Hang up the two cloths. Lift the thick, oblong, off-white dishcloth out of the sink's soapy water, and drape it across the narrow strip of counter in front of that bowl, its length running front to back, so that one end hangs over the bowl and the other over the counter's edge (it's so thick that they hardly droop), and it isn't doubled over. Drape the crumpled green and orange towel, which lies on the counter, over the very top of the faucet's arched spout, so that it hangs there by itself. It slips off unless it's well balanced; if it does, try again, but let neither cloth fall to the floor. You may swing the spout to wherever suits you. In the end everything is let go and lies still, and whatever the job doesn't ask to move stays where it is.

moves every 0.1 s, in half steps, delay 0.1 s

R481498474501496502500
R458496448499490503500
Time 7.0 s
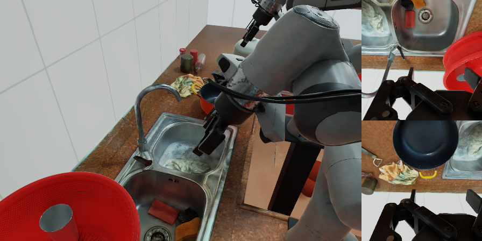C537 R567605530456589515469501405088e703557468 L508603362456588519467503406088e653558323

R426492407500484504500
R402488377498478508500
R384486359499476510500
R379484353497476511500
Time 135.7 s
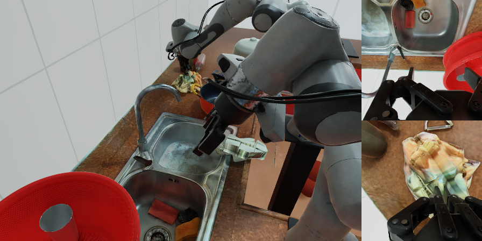C537 R506673596513594532546523414009e587563513 L508603362456588519467503406087e653558323

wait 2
R500512500
R499524498503500501491
R498534497
R497542495504498500491
R498546492
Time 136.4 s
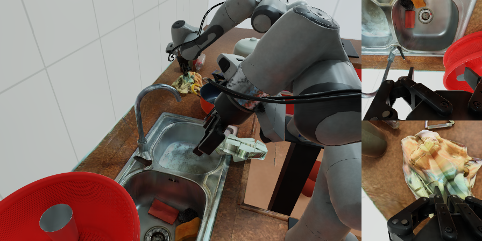C537 R506676597512594533546524415009e586564513 L508603362456588519467503406087e653558323

R498544492503498498491
R499542491505498497491
R498540492506500499491
R498528492
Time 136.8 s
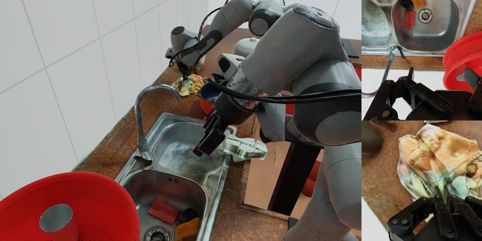C537 R505682596513593535547525416009e584567513 L508603362456588519467503406087e653558323

R500518493
R503514494
R504512495
R504512495
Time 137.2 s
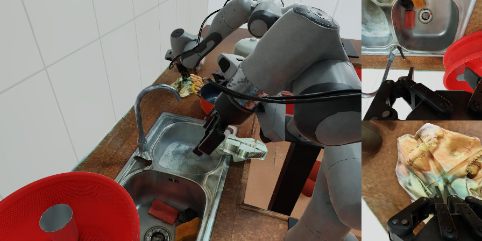C537 R504684596512593536547526416009e583568513 L508603362456588519467503406087e653558323

R504512495
R504512495
R504510495
R505508497
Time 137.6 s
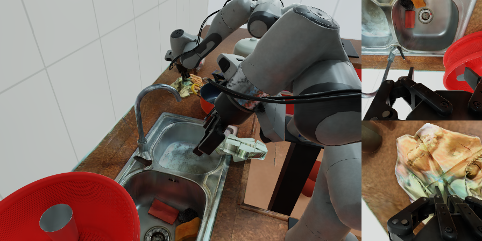C537 R504684596513592537547527416009e583568513 L508603362456588519467503406087e653558323

R505506497
R505506497
R505506497
R505506497499500498531
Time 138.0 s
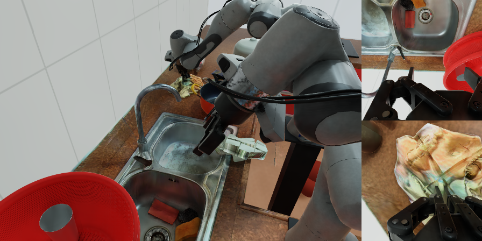C537 R504684596513592537547527416009e582569512 L508603362456588519467503406087e653558323

R505506497499500498531
R505504497499500498529
R502498499498500501519
R503494498498500501510
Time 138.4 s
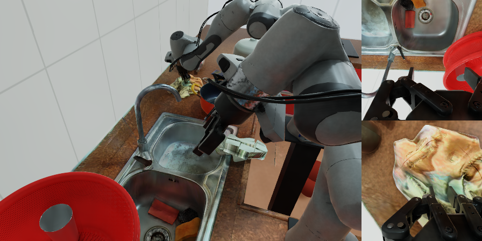C537 R505686596513592537547527416034e582569512 L508603362456588519467503406087e653558323

R503496498
R503496498
R503496498
R503496498
R502496496
R502496496
R502496496
R500468488
R498442480
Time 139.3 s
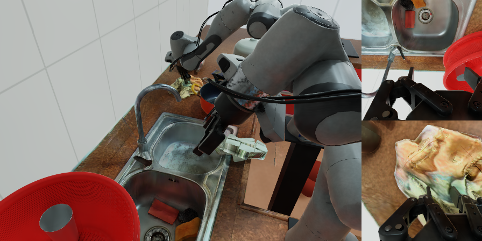C537 R505685596513592537547527416040e582569512 L508603362456588519467503406087e653558323

R499422478486502503500
R501410478474502508500
R511402487455504514500
R518400499442504519500
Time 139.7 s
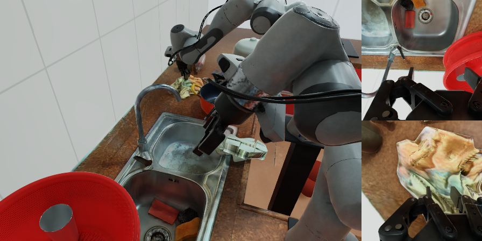C537 R504677593511594531545523414040e586564513 L508603362456588519467503406087e653558323

R519408510442504519500
R513418515448502518500
R500446507466498513500
R487474498479496507500
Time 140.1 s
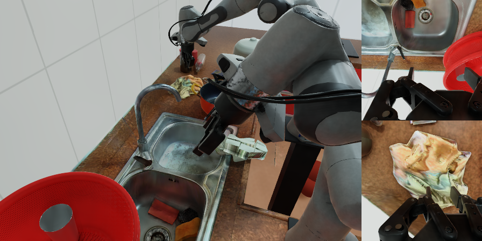C537 R509664595503600506539504408040e594558520 L508603362456588519467503406087e653558323

R480492489490494503500
R479500487494494501500
R482500492494494501500
R487498498496496500500
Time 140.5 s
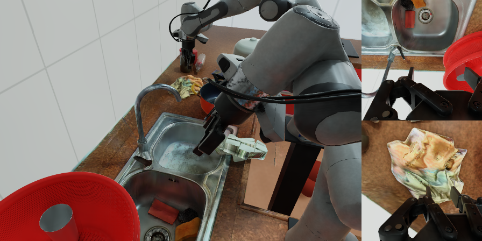C537 R508662594500600501540501408040e596558522 L508603362456588519467503406087e653558323

R490498503
R491500508
R493502508
R497504506
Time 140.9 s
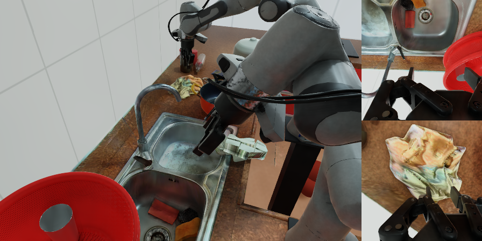C537 R507662593500600499541499409040e596558522 L508603362456588519467503406087e653558323

R500504504
hold
hold
R502496499
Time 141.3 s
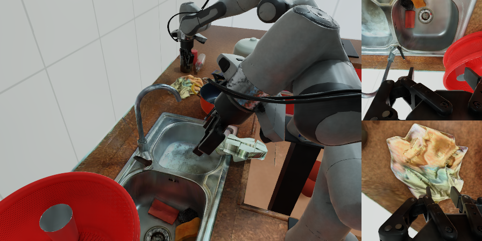C537 R507663594500600499542499409040e595560523 L508603362456588519467503406087e653558323

R502496499
R502496499
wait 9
R502528499
R502558499
R500590500
R496616505
R491614505
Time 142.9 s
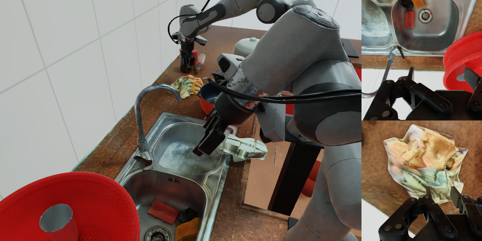C537 R508668594501600499541498409040e594561523 L508603362456588519467503406087e653558323

R490600506
R487580505
R487564505
R487556505501498506500
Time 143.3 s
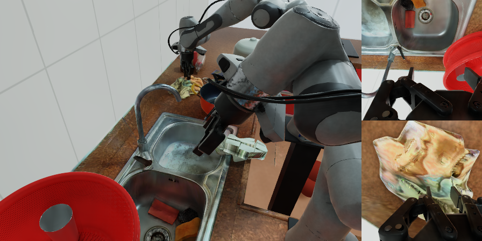C537 R508681594503600499541498409040e591566525 L508603362456588519467503406087e653558323

R487556505501498506500
R489544504
R489534504
R489522504500498504461
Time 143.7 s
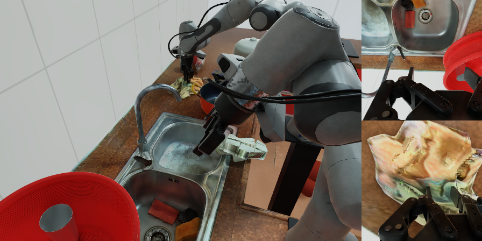C537 R508686594502600499541499409040e589568526 L508603362456588519467503406087e653558323

R489518504500498504461
R490518503500498504464
R492520502500498504474
R495520503499500503484
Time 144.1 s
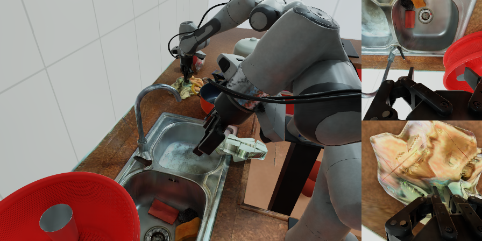C537 R507686594501600500542499409013e589569526 L508603362456588519467503406087e653558323

R498518504499500503491
R498516504501500502491
R497516502500500500491
R498516501
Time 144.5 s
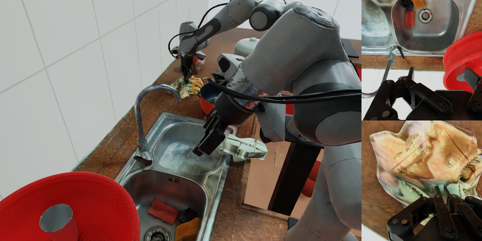C537 R507687595500600499542499409009e590569527 L508603362456588519467503406087e653558323

R498514501
R498514501
R498514501
R473512481500506500491
R446510462500512500491
R418508437500520500491
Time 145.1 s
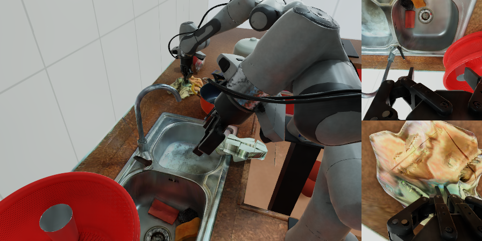C537 R506687594500600499542499409009e589569527 L508603362456588519467503406087e653558323

R400506419502526499491
R402504406501538497491
R412502403500550496491
R424502400500562496491
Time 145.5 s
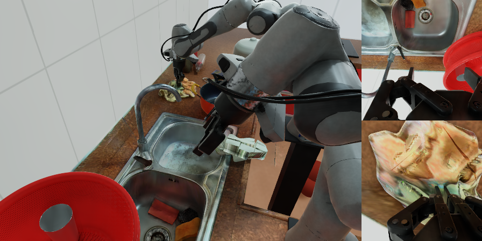C537 R493687583498600499531500405009e585572523 L508603362456588519467503406087e653558323

R434500402499572494491
R440500399500576493491
R441498398500578493491
R444498394501578495491
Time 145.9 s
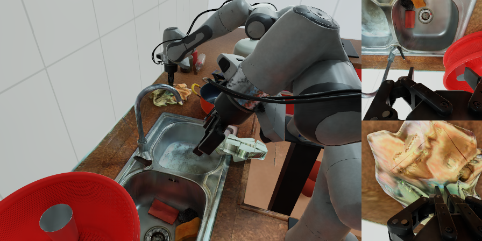C537 R482687568498600498499498400009e580574517 L508603362456588519467503406087e653558323

R445498393501578495491
R450498388501578495491
R451496383503576494491
R454496376503576494491
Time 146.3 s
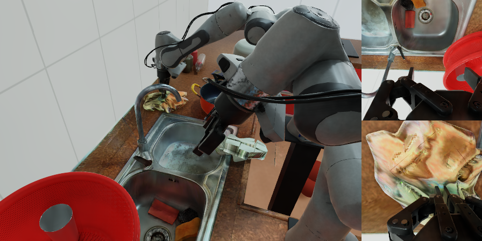C537 R473687551497600498463497407009e577576508 L508603362456588519467503406087e653558323

R456496371503574494491
R459496369501574495491
R462496370501574495491
R465496370501574495491e481524423
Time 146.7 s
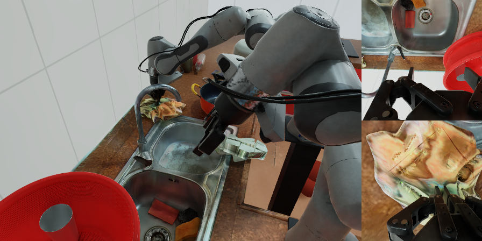C537 R466687531497600498433497426009e574577499 L508603362456588519467503406087e653558323

R465496370503574494491e482530425
R473496384503566494491
R481498395503558494491
R502498416503540494491
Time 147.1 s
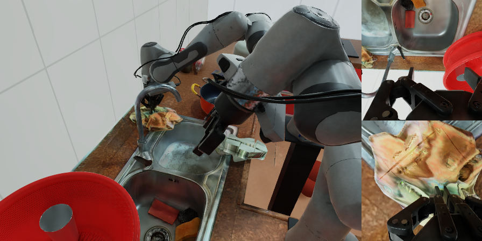C537 R460687512497600498413497451009e573579490 L508603362456588519467503406087e653558323

R517496430503526494491
R534496439503516494491
R549496440501512495491
R548496454501508495491
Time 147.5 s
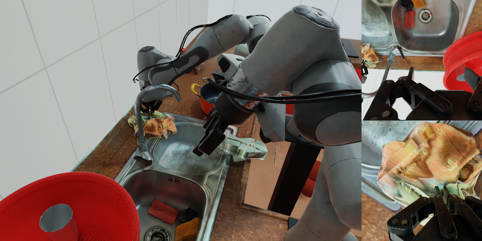C537 R459687502497600500408497461009e572580485 L508603362456588519467503406087e653558323

R546496467500508493491
R544496477500508493491
R541496483499508494491
R538498483499506494491
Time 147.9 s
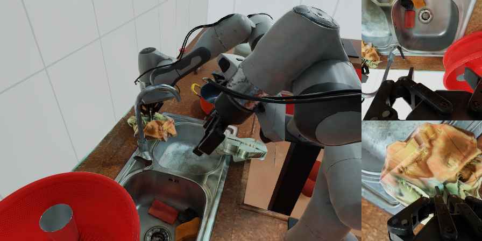C537 R460687499496600500408497461009e573578483 L508603362456588519467503406087e653558323

R538498483499506491491
R538498483499506491491
R538498483499506491491
R538498483499506491491
R538496483499506491491
R538496483499506491491
R538496483499506491491
R538496483499506491491
R538496483499506491491
R538496483499506491491
R543476482499506491491
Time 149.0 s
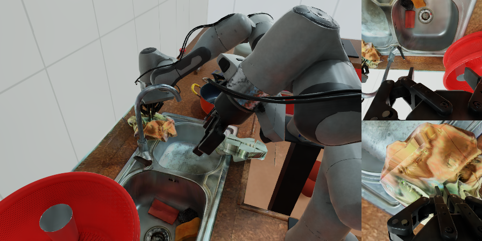C537 R460687499496600500408496462009e574577482 L508603362456588519467503406087e653558323

R546456483499506491491
R554434481499506491491
R559416482499506491491
R565396486500506493491
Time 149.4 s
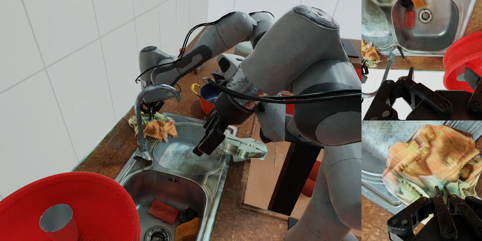C537 R462685498497600500408497462009e575575482 L508603362456588519467503406087e653558323

R572382489501506495491
R573378495501494495491
R575378498503484494491
R573376507503464494491
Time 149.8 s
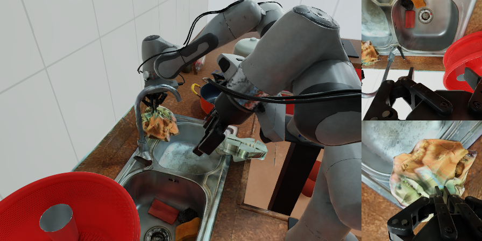C537 R466672496497600498408497461009e580566482 L508603362456588519467503406087e653558323

R569374511504448495491
R566372515504436495491
R566372518504432495491
R566372518504430495491
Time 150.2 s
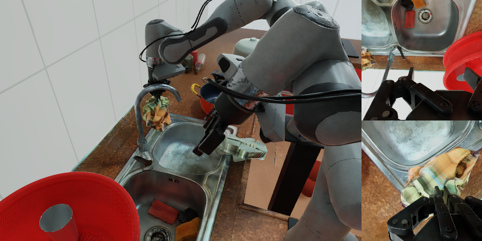C537 R471657497498600498421497439009e587557483 L508603362456588519467503406087e653558323

R563372517504430495491
R558372513504430495491
R556374509502428496491
R551374508502428496491
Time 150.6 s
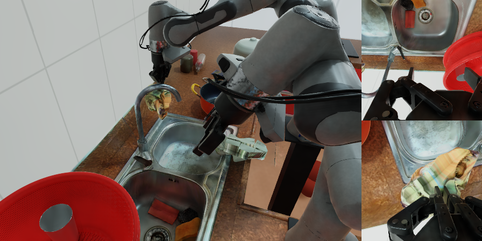C537 R476641499498600498447498415009e594551485 L508603362456588519467503406087e653558323

R543374507503428498491
R536378507506430499491
R531384505507430500491
R526390501508430502491
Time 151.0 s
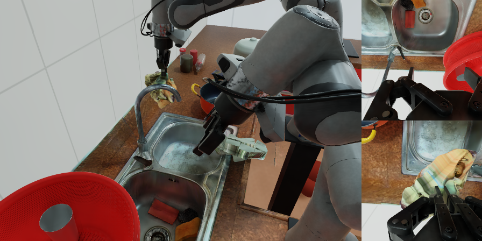C537 R479625499498600497481497402009e600546487 L508603362456588519467503406087e653558323

R523394500509430504491
R521396500509430504491
R519394501509432504491
R518394499509432504491
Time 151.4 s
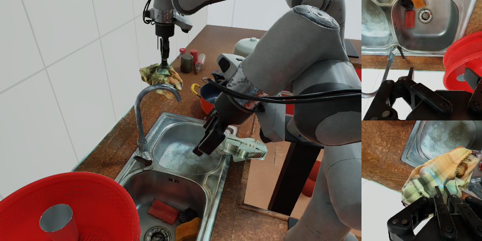C537 R480612497495600498517498402009e603544488 L508603362456588519467503406087e653558323

R515392498511432503491
R512392497511432503491
R511394496511432503491
R510394497509432504491
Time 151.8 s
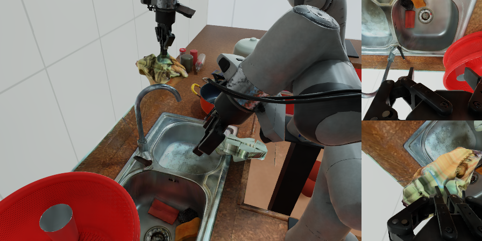C537 R480599494492600497551501414009e604543488 L508603362456588519467503406087e653558323

R509394499510432506491
R508396498510432506491
R506400499509434504491
R506412499508444502491
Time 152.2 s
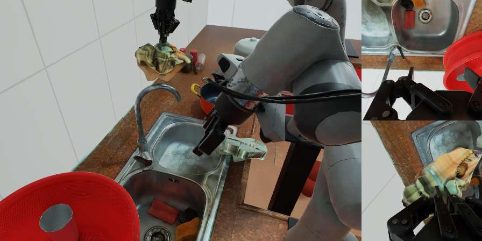C537 R480586491489599496578506437009e604543488 L508603362456588519467503406087e653558323

R502426499506452503491
R499452503505470501491
R499470505504484500491
R501482506
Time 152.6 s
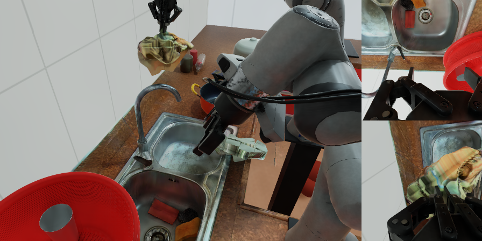C537 R480577490488599496590510458009e603544489 L508603362456588519467503406087e653558323

R504486507
R506486506
R508484507
R507484508
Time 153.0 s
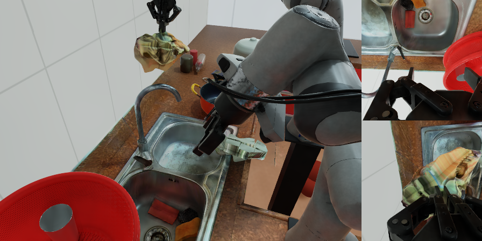C537 R480577490488599496591509460009e601545489 L508603362456588519467503406087e653558323

R506488506
R502496503
hold
R498504501
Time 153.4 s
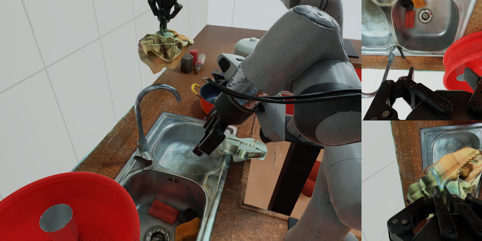C537 R481575491488599496591509460009e601545489 L508603362456588519467503406087e653558323

R499504503
hold
hold
hold
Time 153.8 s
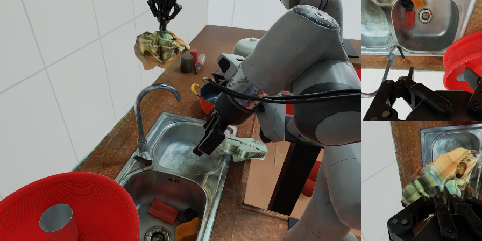C537 R480575491489599497591509460009e601545489 L508603362456588519467503406087e653558323

hold
hold
hold
hold
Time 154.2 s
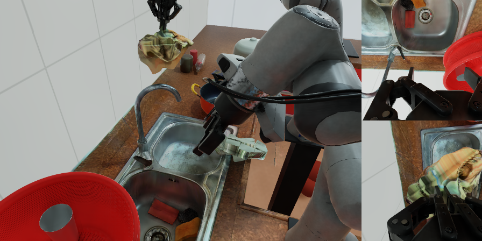C537 R480575491489599497591509460009e601545489 L508603362456588519467503406087e653558323

hold
hold
hold
hold
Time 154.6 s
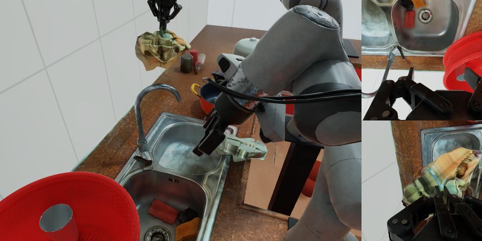C537 R480575491489599497591509460009e601545489 L508603362456588518467503406087e653558323

hold
hold
hold
hold
